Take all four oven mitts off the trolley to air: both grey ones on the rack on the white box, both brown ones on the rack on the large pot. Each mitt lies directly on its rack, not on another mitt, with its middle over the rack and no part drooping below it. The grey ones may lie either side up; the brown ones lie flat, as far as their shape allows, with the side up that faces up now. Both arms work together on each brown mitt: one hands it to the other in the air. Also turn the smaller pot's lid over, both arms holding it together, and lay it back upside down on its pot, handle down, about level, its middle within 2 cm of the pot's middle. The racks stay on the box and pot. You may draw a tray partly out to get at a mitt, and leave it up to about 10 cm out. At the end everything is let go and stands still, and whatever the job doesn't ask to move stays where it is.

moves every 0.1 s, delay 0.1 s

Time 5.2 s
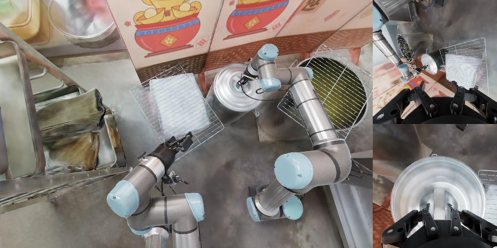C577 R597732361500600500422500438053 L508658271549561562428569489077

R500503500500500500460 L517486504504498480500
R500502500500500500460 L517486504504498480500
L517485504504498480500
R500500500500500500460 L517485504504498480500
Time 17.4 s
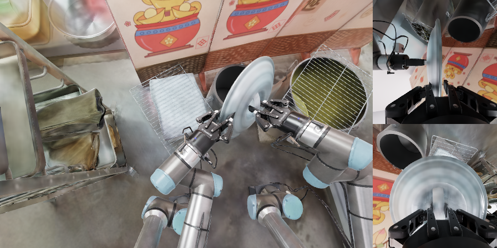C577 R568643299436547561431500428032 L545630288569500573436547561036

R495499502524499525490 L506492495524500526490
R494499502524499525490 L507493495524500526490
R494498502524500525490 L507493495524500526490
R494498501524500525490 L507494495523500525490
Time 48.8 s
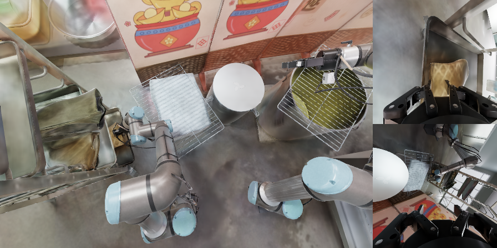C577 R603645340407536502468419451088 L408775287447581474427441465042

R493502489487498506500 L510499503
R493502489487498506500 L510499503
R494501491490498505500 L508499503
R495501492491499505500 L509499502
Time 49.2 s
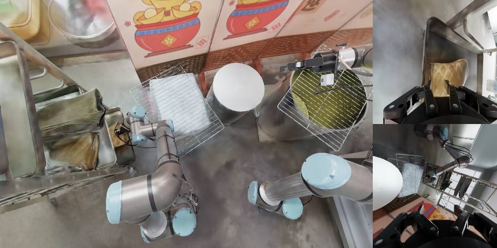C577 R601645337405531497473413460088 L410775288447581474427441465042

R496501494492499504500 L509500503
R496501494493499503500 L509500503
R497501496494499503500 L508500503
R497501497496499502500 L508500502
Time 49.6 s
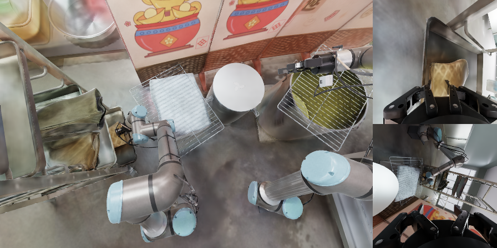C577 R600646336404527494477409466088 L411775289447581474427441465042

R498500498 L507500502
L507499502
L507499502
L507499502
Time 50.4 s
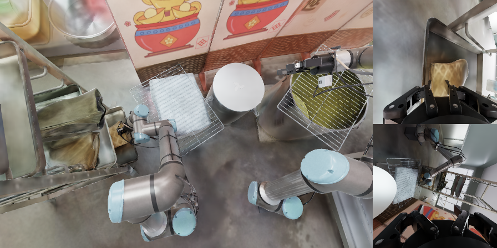C577 R600646335404525493478408468088 L414774289447581474427441465042

L506500501
L506500502
L506500502
L505500501
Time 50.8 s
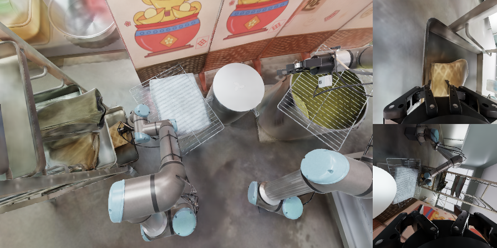C577 R600646335404525492478408468088 L414774290447581474427441465042

L505500501
L505500501
L505500501
L504500501
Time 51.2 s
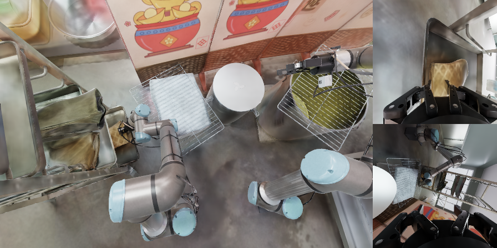C577 R600646335404526493478408468088 L415774290447581474427441465042

L503500501
L502500501
L502500500
L502500500
L502500500
L502500500
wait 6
R499501498498500501500 L501501499
R498501497496500501500 L499501498501500499500
R497501494493499503500 L497502496502500497500
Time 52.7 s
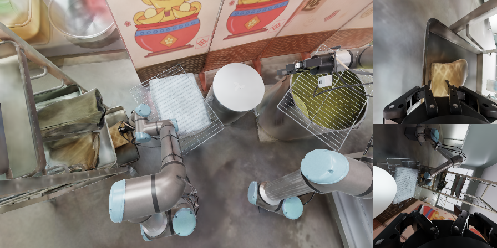C577 R600646335404525492478408469088 L416774290447581474427441465042

R495502492490499505500 L494503493503499495500
R494503490487499506500 L491503490503499493513
R493503490486499507500 L488503489504499493513
R493503489485499507500 L487503488504499492524
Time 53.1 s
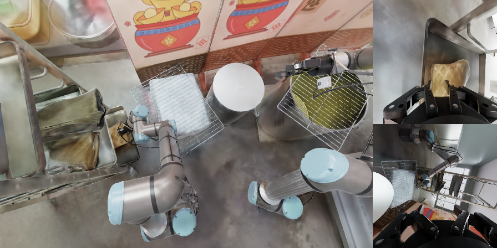C577 R599646333403521490482404477088 L414775288450583475425445464042

R493503489485499507500 L487503487504499492524
R493503489484499507500 L487503487504499493524
R493503489484499507500 L487503488504500493522
R493503490486499507500 L487504489503500495521
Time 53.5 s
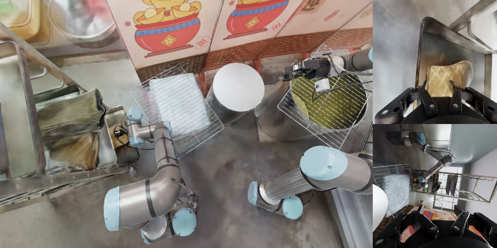C577 R597646330402513487488401489088 L411776285456587478422451462066

R494503492488499506500 L487504491503500496520
R496502494492499504500 L488505493502500497512
R497502497495500503500 L488506494501500498510
R498502499497500501500 L489507494
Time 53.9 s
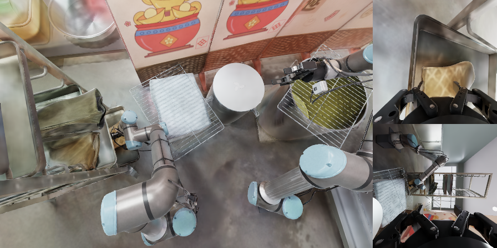C577 R596647328401508486492400498088 L408777284459589480420454461086

R499502500 L489508495
L488507495500500501500
L488507496
L487504496498500505500
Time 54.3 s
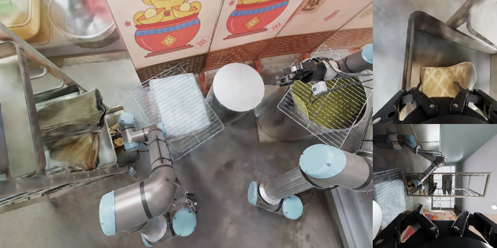C577 R595647328401507486493400499088 L406778282459589479420454461087

L487502495497500507500
L487500495495500510500
L487498495494500512500
L490498496495500511500
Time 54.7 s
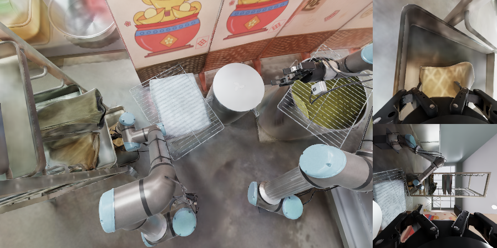C577 R595647328401507486493400499088 L402779281454586477423448462087

L491497496494500511492
L492497496494500511492
L495498498495500510487
L498499499496500508487
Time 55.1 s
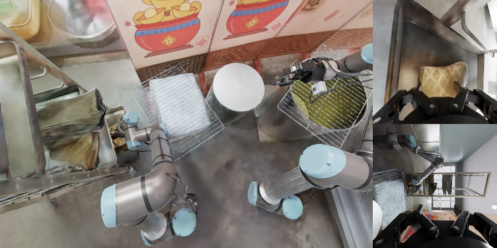C577 R595647328401507486493400499088 L400778281447580474428441465084

L501501500498500505486
L504502501499500503487
L504502502499500502491
L505502502499500501483
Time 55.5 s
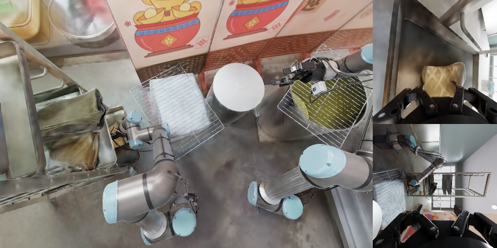C577 R595647328401507486493400499088 L400778281443577472431436466071

L505503502500500500490
L505503502500500500491
L504502502500500500492
L504502502500499500491
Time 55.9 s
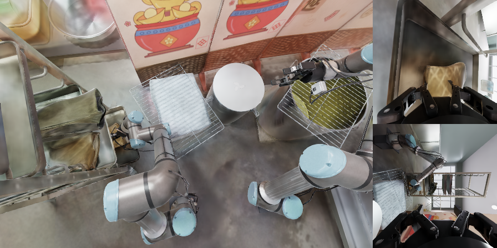C577 R595647328401507486493400499088 L401778281442577472431436466058

L504502501500499500492
L504502501500500500492
L504502502500500500491
L503502502
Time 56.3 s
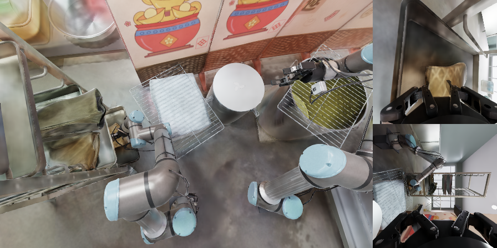C577 R595647328401507486493400499088 L402779281442576471431436466050

L503502502500500500491
L503502501500500500491
L504502501500500500492
L504502502
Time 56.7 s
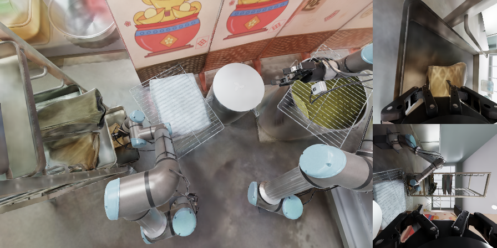C577 R595647328401507486493400499088 L403779282442576471431436466045

L503502501
L503502501500500500492
L503502501500500500492
L503502500500500500460
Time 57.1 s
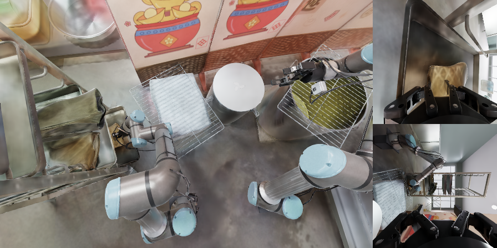C577 R595647328401507486493400499088 L404779282442576472432435466041

L503502500500500500460
L502502499500500500466
L501502499500500500467
L501502499500500499474
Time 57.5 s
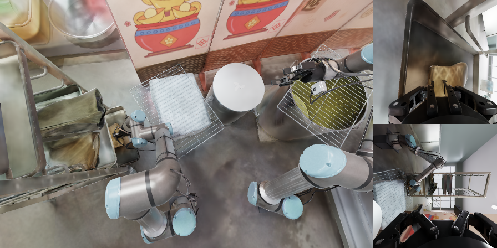C577 R595647328401507486493400499088 L404779283442576472432435466026

L501501499500500499474
L501501499500500499474
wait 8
L501499500
L501498500500499500490
L500493500499499501490
L500489500499499502490
L500485500498500503490
L500481500499500504490
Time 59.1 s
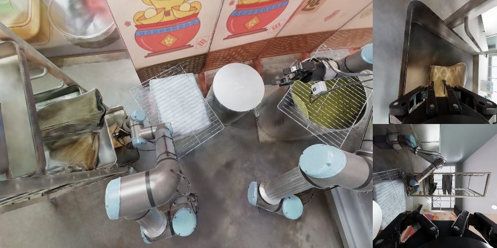C577 R595647328401507486493400499088 L404779282442576471432435466025

L500479501499500504476
L500478501499500504477
L502479501499500504479
L504479501499500503480
